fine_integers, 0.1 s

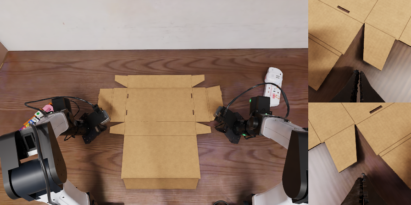R 316 -211 29, 32 50 -81, 86 -51 2, 0. L 319 253 26, 30 -51 -80, -86 -50 -1, 0. Camera -13 41 818, 50 1 -87, 0 -100 -1
31555,-21056,2876,-23748,-13612,-7959,0,31914,25277,2558,23564,-13596,7866,0

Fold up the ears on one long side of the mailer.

31136,-20702,1895,-23798,-13342,-7508,0,31510,25105,1556,23594,-13491,7482,0
